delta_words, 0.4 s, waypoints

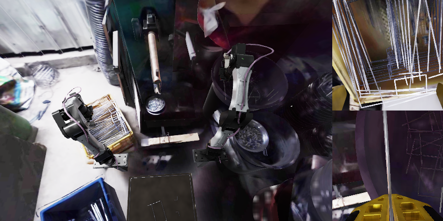R 324 684 581, 4 90 42, 100 -3 -4, 3. L -515 958 444, 2 100 -1, -34 2 94, 94. Camera 1355, -1 88 48, 100 1 0

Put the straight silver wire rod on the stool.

R left 133 down 22 near 108 tipnear 3 ccw 26 close 3 L right 0 open 1
